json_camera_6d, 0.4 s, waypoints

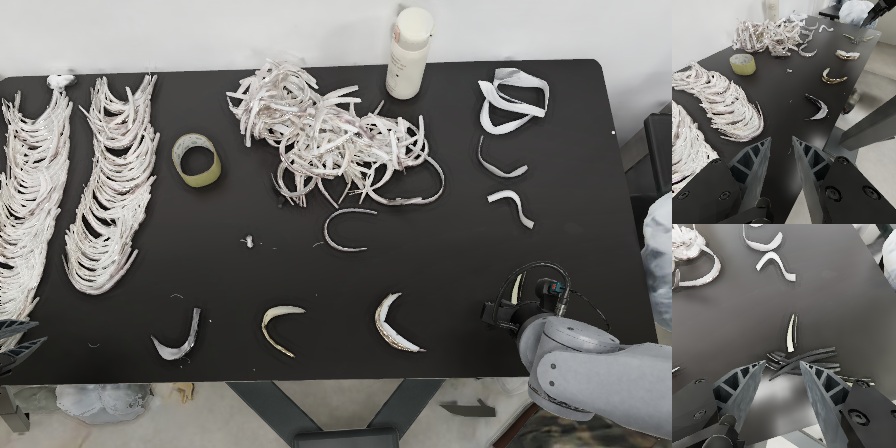R 286 135 856, 10 -10 99, 96 26 -7, 39. L -433 160 778, 55 -18 81, 63 74 -26, 25. Camera 925, 0 -33 -94
{"right": {"position": [0.286, 0.135, 0.856], "rotation": [0.245, -0.962, -0.121, 0.964, 0.255, -0.073], "gripper": 0.039}, "left": {"position": [-0.433, 0.160, 0.778], "rotation": [0.552, -0.652, -0.520, 0.625, 0.736, -0.259], "gripper": 0.025}}

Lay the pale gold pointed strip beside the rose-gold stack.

{"right": {"position": [0.297, 0.135, 0.858], "rotation": [0.262, -0.957, -0.126, 0.957, 0.274, -0.091], "gripper": 0.040}, "left": {"position": [-0.433, 0.160, 0.778], "rotation": [0.553, -0.651, -0.519, 0.625, 0.737, -0.258], "gripper": 0.025}}
